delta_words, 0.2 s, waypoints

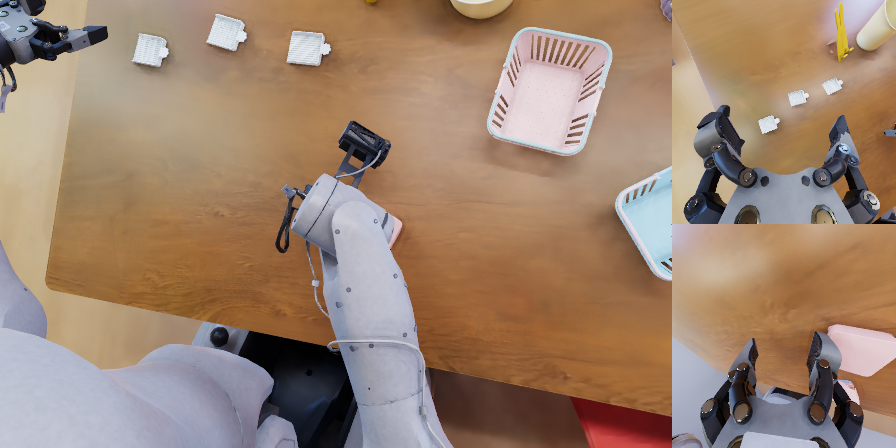R -222 830 78, -30 94 18, 80 35 -49, 70. L -532 616 343, 49 59 64, 81 -3 -59, 121. Camera 854, -26 97 6, 97 26 0

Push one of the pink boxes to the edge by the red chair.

R right 26 down 2 near 14 tipaway 0 close 1
